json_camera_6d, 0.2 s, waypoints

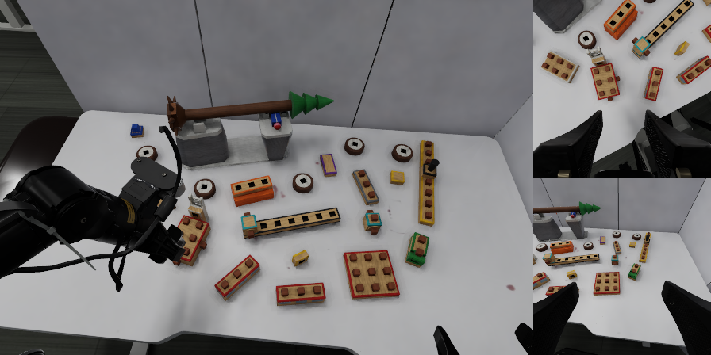R 274 201 418, -3 -50 87, 100 -1 3, 100. L -165 96 539, 19 33 93, 84 43 -32, 52. Camera 697, 0 -57 -82
{"right": {"position": [0.274, 0.201, 0.418], "rotation": [0.007, -0.867, -0.498, 1.000, -0.006, 0.026], "gripper": 0.100}, "left": {"position": [-0.165, 0.096, 0.539], "rotation": [0.506, -0.841, 0.192, 0.842, 0.432, -0.323], "gripper": 0.052}}

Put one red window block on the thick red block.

{"right": {"position": [0.274, 0.201, 0.418], "rotation": [0.007, -0.867, -0.498, 1.000, -0.006, 0.026], "gripper": 0.100}, "left": {"position": [-0.131, 0.103, 0.563], "rotation": [0.575, -0.779, 0.250, 0.803, 0.479, -0.355], "gripper": 0.051}}
